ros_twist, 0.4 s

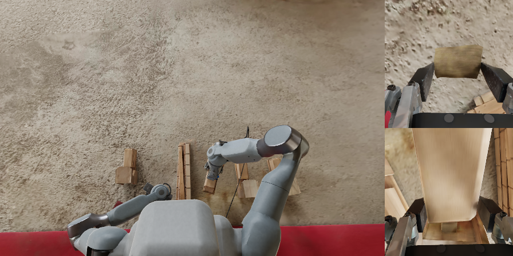R 363 -165 197, 0 0 -100, 31 95 0, 59. L 247 171 80, 10 17 -98, 85 -53 0, 63. Camera 53 -30 1453, 43 -2 -90, -4 -100 0

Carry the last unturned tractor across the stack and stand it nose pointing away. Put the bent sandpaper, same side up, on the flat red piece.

right_twist: {linear: {x: -0.023, y: 0.135, z: 0.042}, angular: {x: 0.01, y: 0.00, z: -0.73}}
right_gripper: {position: 0.018}
left_twist: {linear: {x: -0.013, y: 0.074, z: 0.006}, angular: {x: 0.00, y: 0.00, z: 0.00}}
left_gripper: {position: 0.057}
